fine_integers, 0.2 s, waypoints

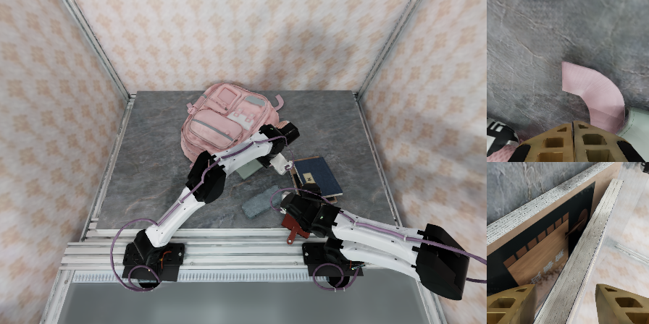R 208 -250 57, 78 -27 -56, 60 12 79, 38. L 376 -94 22, 34 5 -94, -71 66 -23, 0. Camera -114 0 849, 49 0 -87, -1 -100 0
20759,-24995,5729,15792,15527,5302,3822,37636,-9378,2195,-11611,25458,-1429,0

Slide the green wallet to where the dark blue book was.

19771,-25213,4641,15906,16168,4781,4402,37144,-8140,1273,-11760,25389,-946,0
